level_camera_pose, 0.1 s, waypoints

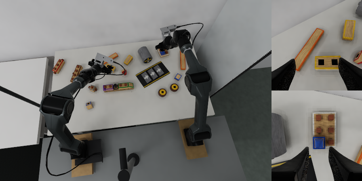R 172 821 617, -8 96 26, 95 -1 30, 39. L -212 819 502, 20 68 70, 92 12 -37, 82. Camera 908, -2 93 37, 100 2 0
R543705404492596526595499530039 L447705376520568570592512463082

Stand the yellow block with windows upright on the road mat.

R543705404492596526595500530038 L450706374525569568592506460083
